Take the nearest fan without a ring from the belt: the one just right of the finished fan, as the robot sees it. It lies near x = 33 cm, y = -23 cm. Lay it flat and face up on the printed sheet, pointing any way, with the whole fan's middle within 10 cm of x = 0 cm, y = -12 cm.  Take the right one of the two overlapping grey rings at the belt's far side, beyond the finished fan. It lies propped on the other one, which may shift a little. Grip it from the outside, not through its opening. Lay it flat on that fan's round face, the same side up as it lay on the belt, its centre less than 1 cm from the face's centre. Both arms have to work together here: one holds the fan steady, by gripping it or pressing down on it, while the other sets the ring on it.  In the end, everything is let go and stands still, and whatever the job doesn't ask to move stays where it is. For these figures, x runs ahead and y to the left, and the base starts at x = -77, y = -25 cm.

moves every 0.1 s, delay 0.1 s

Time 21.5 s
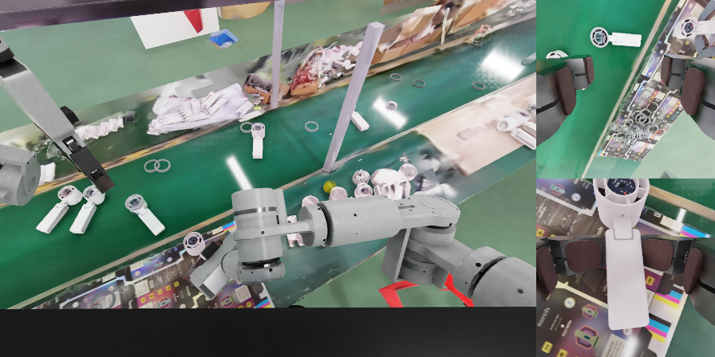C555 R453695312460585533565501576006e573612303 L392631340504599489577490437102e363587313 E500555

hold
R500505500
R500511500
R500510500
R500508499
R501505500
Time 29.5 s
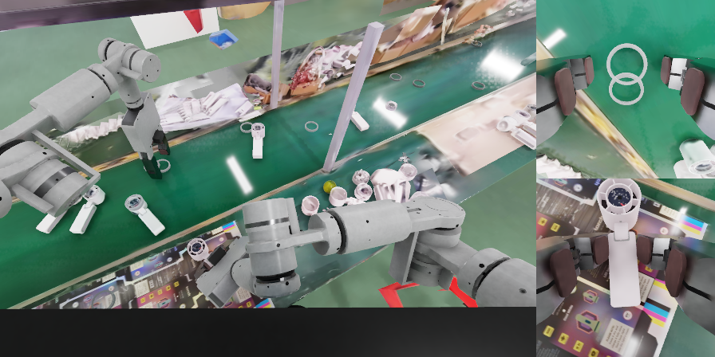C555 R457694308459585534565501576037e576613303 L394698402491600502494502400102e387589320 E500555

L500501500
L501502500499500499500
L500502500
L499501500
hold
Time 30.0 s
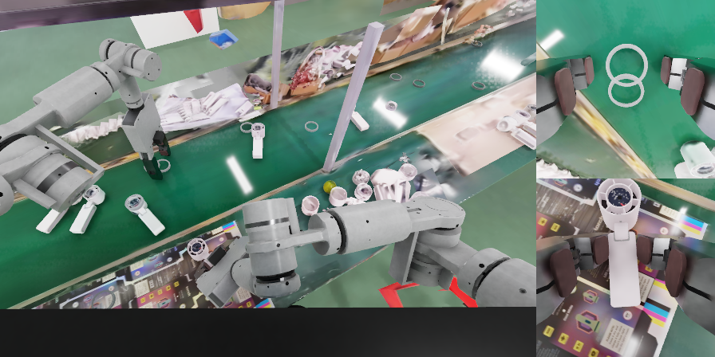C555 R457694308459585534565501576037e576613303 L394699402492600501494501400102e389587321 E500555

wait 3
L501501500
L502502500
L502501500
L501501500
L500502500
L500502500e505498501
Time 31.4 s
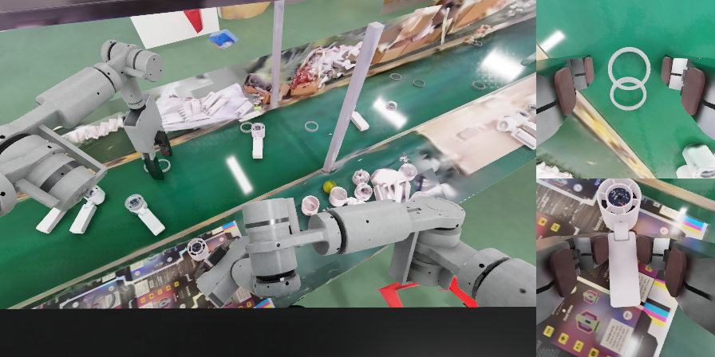C555 R457694308459585534565501576037e576613303 L395700403492600502494501400102e391587321 E500555

hold
L500499500
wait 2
L500500499500500500491
L499500499499500500491
L499500498499500500490
L499499499500500500488
L499502500500500500488
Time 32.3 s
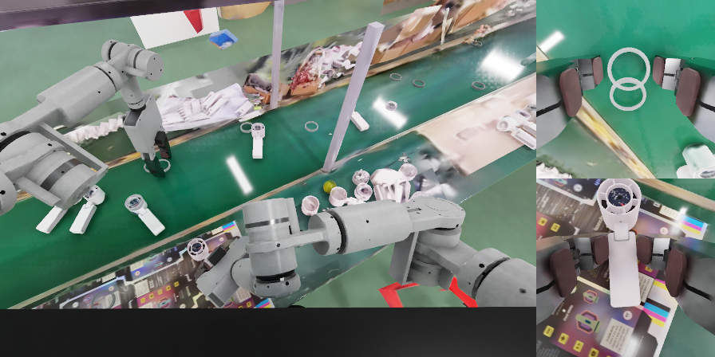C555 R457694308459585534565501576037e576613303 L395700403493600501494501400081e391586321 E500555

L500502500500500500491
L500500500500500500492
L500500500500500500490
L500500500500500500505
hold
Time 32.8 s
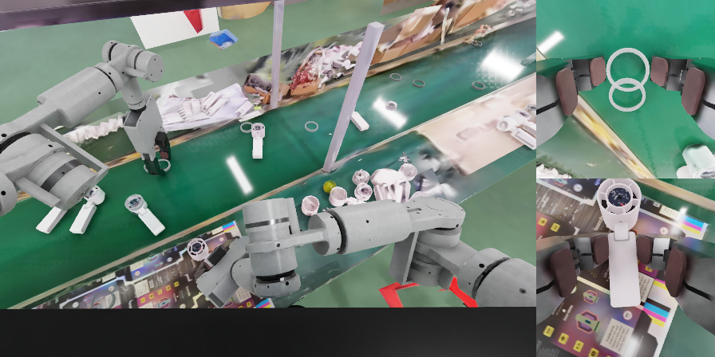C555 R457694308459585534565501576037e576613303 L395700403492600501494500400058e391587321 E500555

hold
hold
hold
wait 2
L500500500500500500495
L500500500500500500495
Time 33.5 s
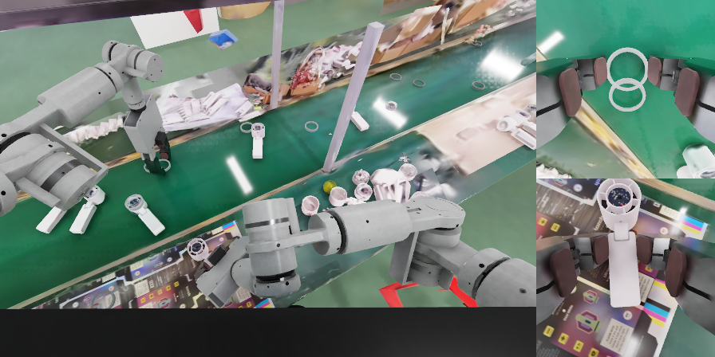C555 R457694308459585534565501576037e576613303 L395700403493600501494500400058e391587321 E500555

hold
L500500500500500500496
hold
L500500500500500500505
hold
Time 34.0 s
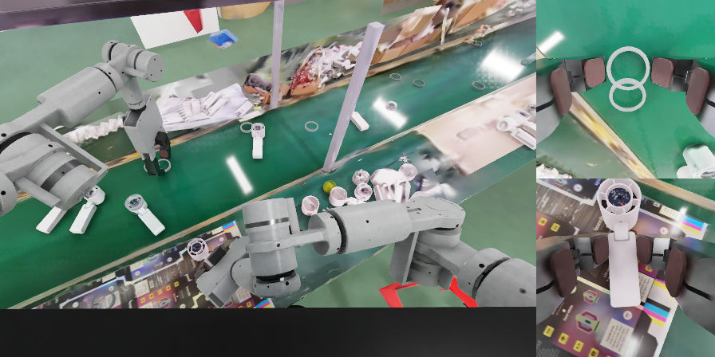C555 R457694308459585534565501576037e576613303 L395700403493600501494501400046e391587321 E500555

hold
L500500500500500500505
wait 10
L500497500
L500494500
L500491499501500500500
L500488499503500501500
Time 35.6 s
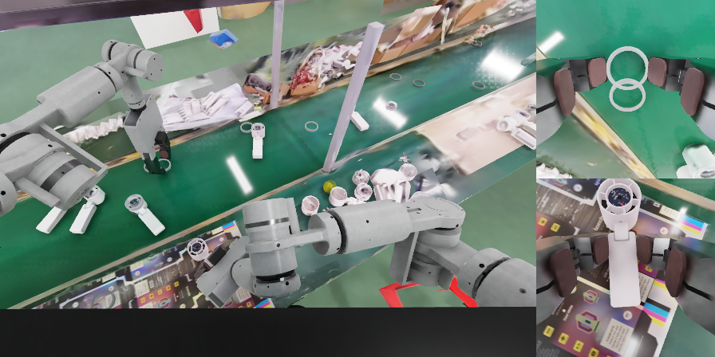C555 R457694308459585534565501576037e576613303 L396699403493600501494501400046e390588320 E500555

L501483496505500501500
L501480492506500501500
L502474486506500501500
L503469481506500501500e484526484
L504465480505501501500e490518488
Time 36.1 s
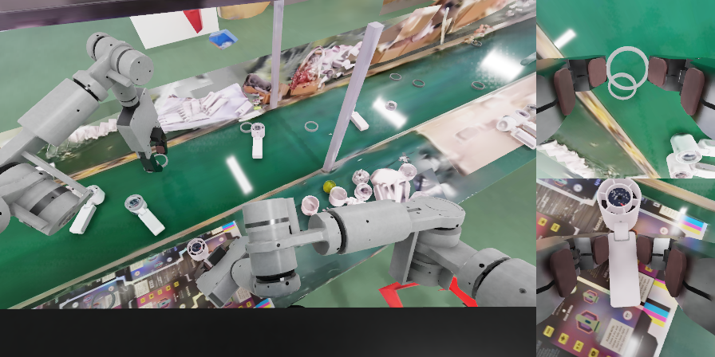C555 R457694308459585534565501576037e576613303 L397687398491599511494510401046e379600314 E500555

L506463478503501500500
L503478489
L500495499
hold
hold
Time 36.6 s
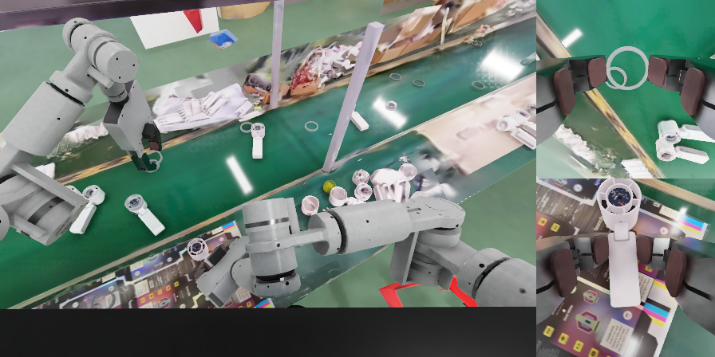C555 R457694308459585534565501576037e576613303 L398675391490598515493514401046e378605311 E500555

hold
L518505484497506500500e507504499
L561516442489523498500e521516496
L599521393481542496500e536527491
L606515360478555495500e547533486
L558506416488533497500e529520491
L541499422489532497500e528517489
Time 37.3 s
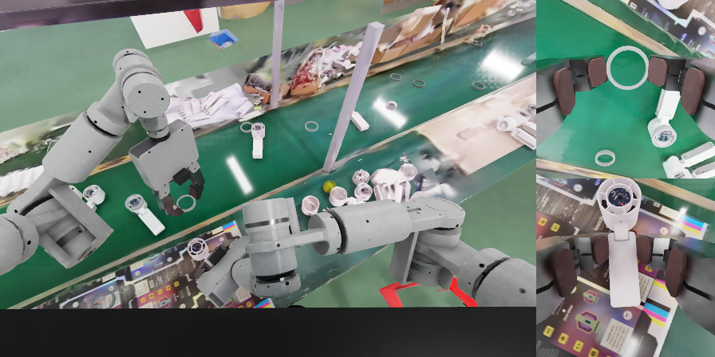C555 R457694308459585534565501576037e576613303 L436683347497600492438492422046e391615307 E500555

L540492399487544496500e535521485
L529492428491532495500e527516487
L510497473497512498500e511506494
L502500496
hold
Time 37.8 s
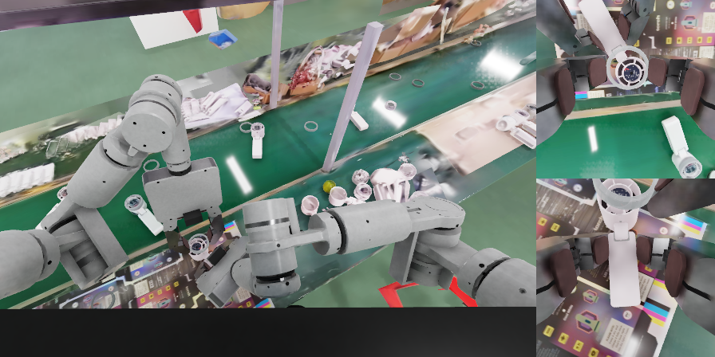C555 R457694308459585534565501576037e576613303 L450680316496598479409488461046e402622302 E500555

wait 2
L495503501
L490506502
L489508502
L492506502
L496507501
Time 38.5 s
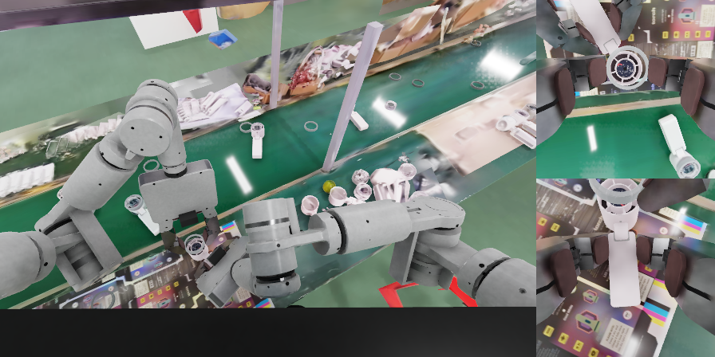C555 R457694308459585534565501576037e576613303 L445683317495598479409487461046e399623302 E500555

L499510500
L500508499
L500506500
L499504500
L499503500
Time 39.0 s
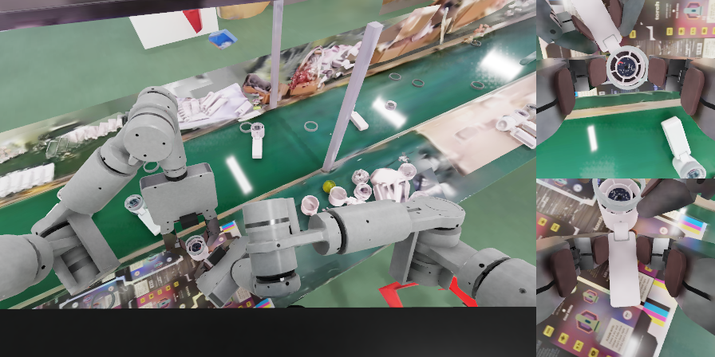C555 R457694308459585534565501576037e576613303 L445686317495598480409488461046e397624300 E500555

hold
hold
L500498500500500500511
L500497500500500500511
L500498500500500500513
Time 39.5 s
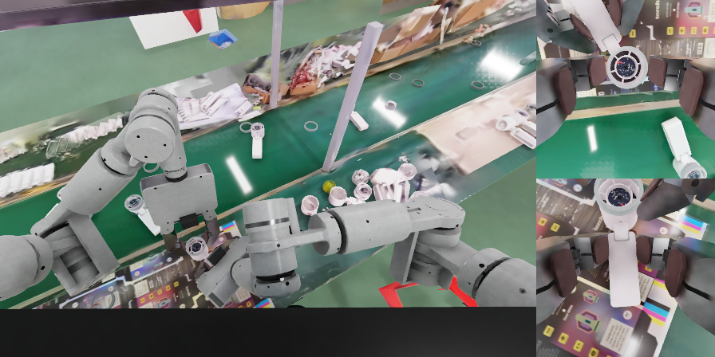C555 R457694308459585534565501576037e576613303 L445687317495598480409488461053e397625300 E500555

L500498500500500500514e506502498
L500497500500500500511e506502498
L502497499499500500510
L501493500500500500508
L500488501500500500508
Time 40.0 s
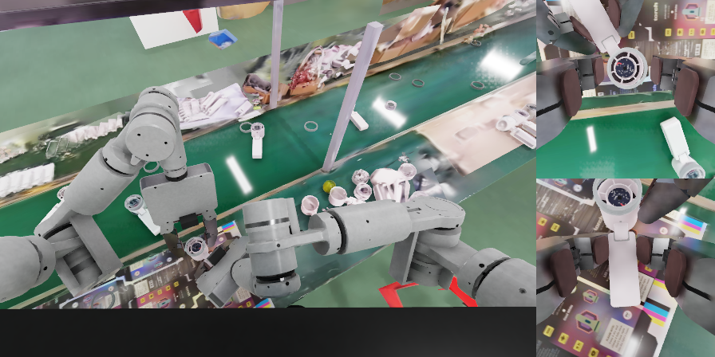C555 R457694308459585534565501576037e576613303 L445686316495598479409487461076e398625300 E500555

L500481501500500500515
L500475501500500500515
L501475501500500499512e499484513
L502476501501500499508e495482515
L499486502
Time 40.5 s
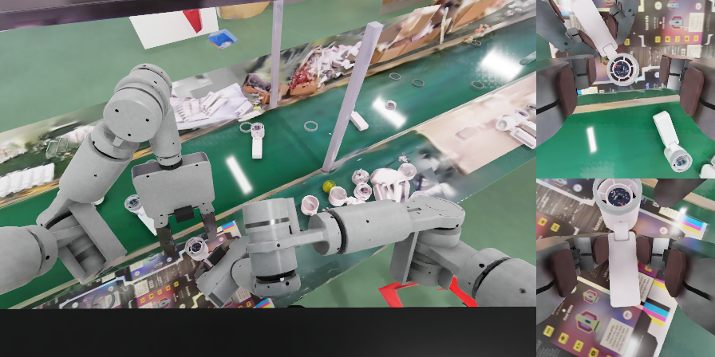C555 R457694308459585534564501576037e576613303 L445675316495598478409487461100e400620304 E500555

L500496501
hold
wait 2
R500499500500500500514 L497497501
R500499500500500500514 L494493502
R500498500500500500514 L494491502e488488509
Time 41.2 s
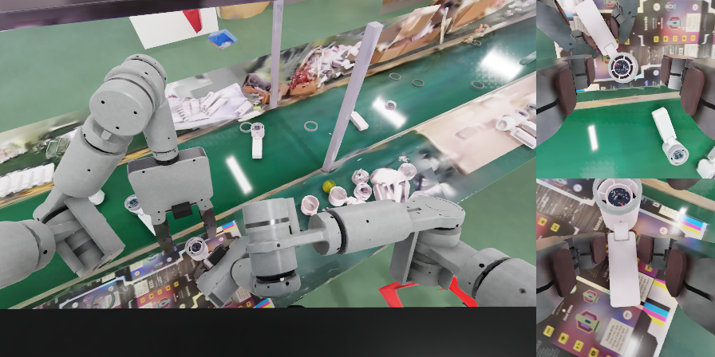C555 R457694308459585534564501576047e576613303 L445672316495598479409487462102e399617306 E500555

R500497500500500500516 L494491502e485486510
R500493500500500500514 L492492504
R502489499500500500516 L494492503
R502486498500500500515 L495493502
R501486499500500500514 L496495502e488488507
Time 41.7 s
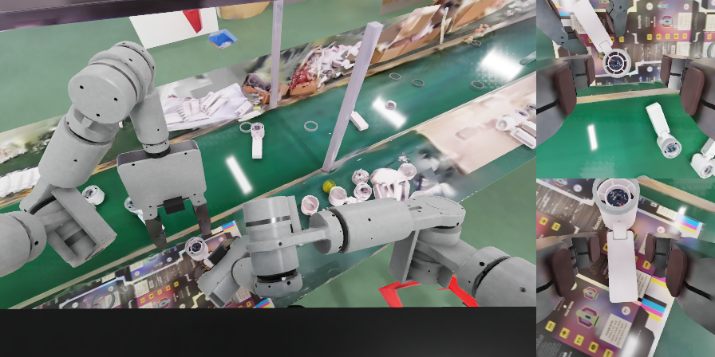C555 R458692308459585534565501576077e576613304 L442668317495598479409487461102e395613309 E500555

R500486499 L497496502e485486508
R501486499 L495495502
R501486498500500500512e497502498 L497496501
R501487498500500500514e497503497 L498497501
R501489497 L498497501e492490505
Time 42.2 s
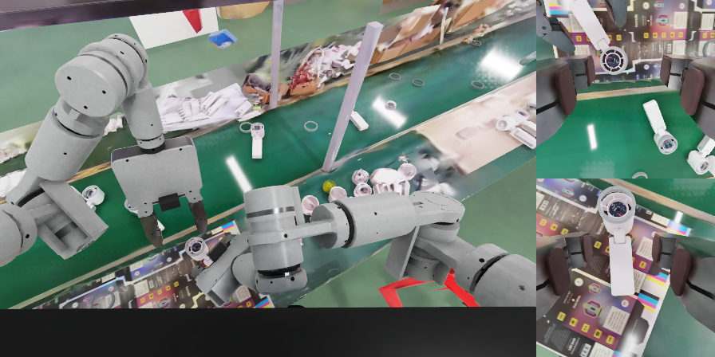C555 R459685307460585534565501576095e575611304 L440666318495598479409487461102e391609311 E500555

R501490499 L498497501e490489505
R501490499 L496497502
R501491499 L498497501
R500492500 L499498501
R500493499500500500508e497504496 L499498501
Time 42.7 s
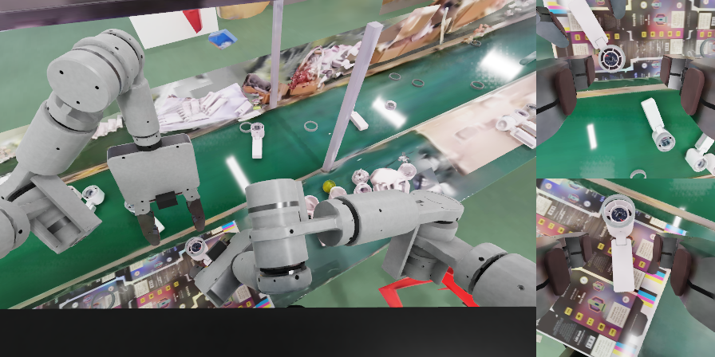C555 R460680307460585534565501576095e574610304 L439664318495598479409487461102e388607312 E500555

R501493499500500500508e498505496 L499498500e494493503
R500494498 L499498500e494493503
R500495500 L497498501
R500495499
R500496499
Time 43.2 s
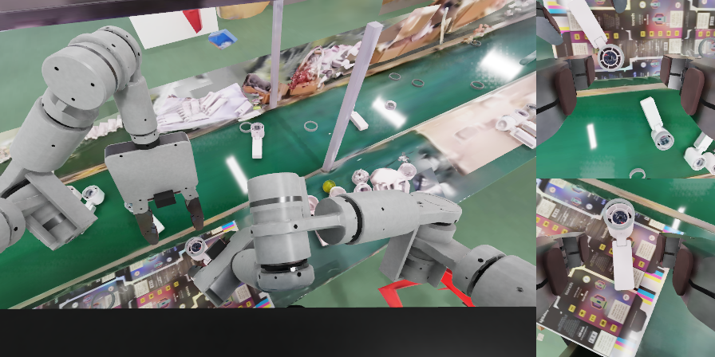C555 R460677306460585533565501576101e573610304 L438663319495598479409487461102e386605313 E500555

R500496500 L499499500
R500496500 L499498501
R500497500
R500497499
R500497499 Le495494502
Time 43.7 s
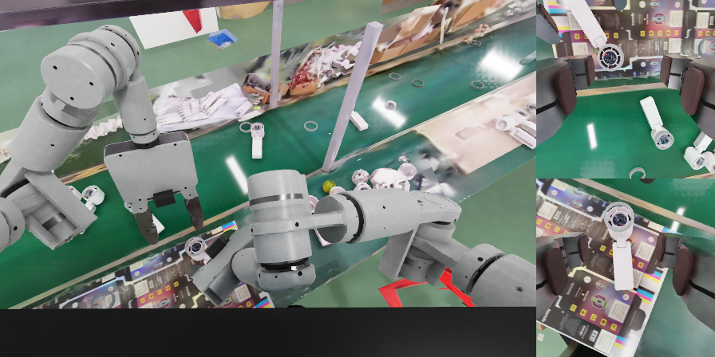C555 R460675306460585534565501576101e572610304 L438663319495598479409487461102e386604313 E500555

R500497500e499503497 L499499500e495493503
R501497500e499504497 L498499501
R500497499 L500499500
R500497499 L500499500
R500497500 L499499500
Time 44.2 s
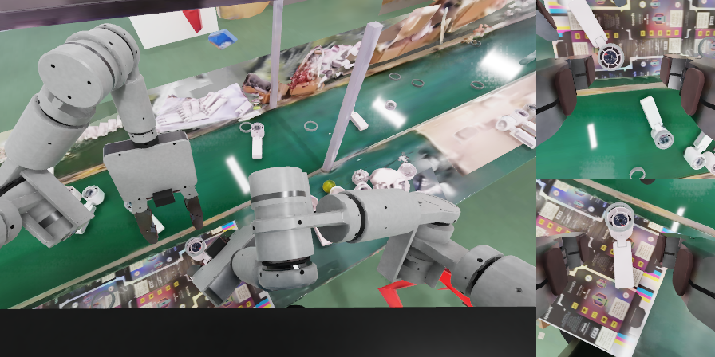C555 R461674306460585533565501576101e572610304 L438663319496598480409488461102e385603314 E500555

R500497500
R500497499
R500497500 L500498500
R500498500
hold
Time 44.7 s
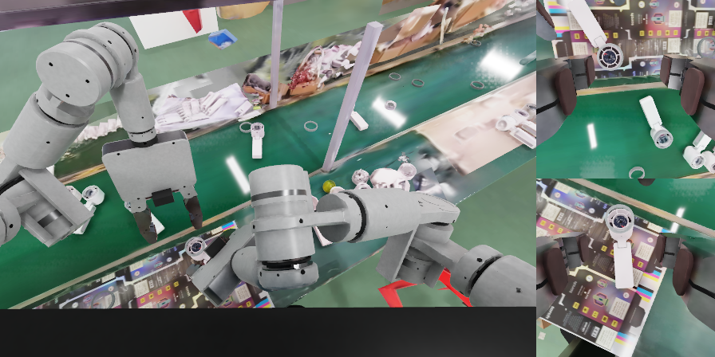C555 R461673306460585533565501576101e572610303 L437662319495598479409488461102e384603314 E500555

Le497496502
Le497496502
hold
hold
hold
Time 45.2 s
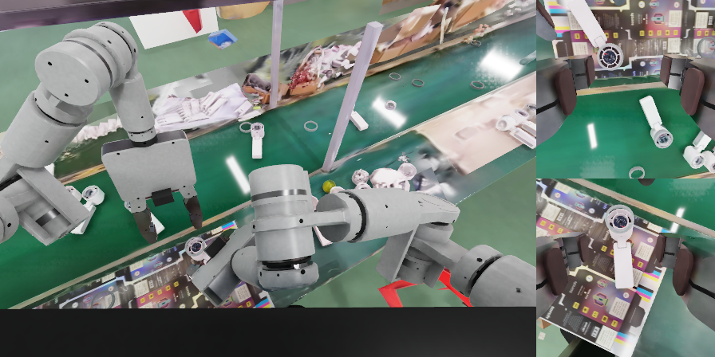C555 R461673306460585533565501576101e572610303 L437662319495598480409488461102e384602314 E500555

hold
hold
hold
hold
hold
